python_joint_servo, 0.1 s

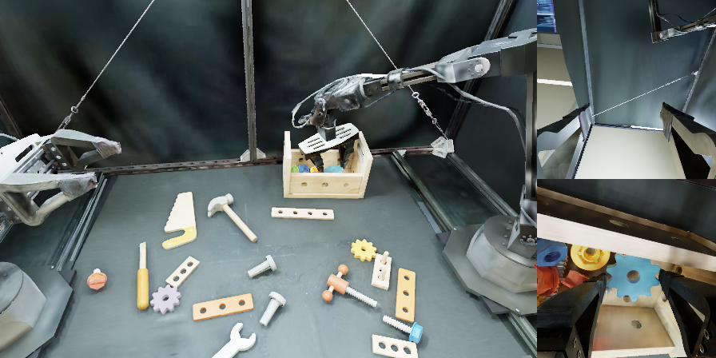R joints -46 23 4 -12 68 37, 324 -211 40, 7 -21 -97, 21 -95 22, 51. L joints -5 -62 70 -5 -23 1, -16 195 345, -6 -97 24, 100 -7 -7, 61. Camera -316 40 551, 77 -9 -63, -12 -99 0
right.servo_j([-0.804, 0.409, 0.072, -0.203, 1.183, 0.648])
right.gripper.move(0.051)
left.servo_j([-0.082, -1.081, 1.214, -0.088, -0.394, 0.018])
left.gripper.move(0.061)

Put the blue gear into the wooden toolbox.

right.gripper.move(0.061)
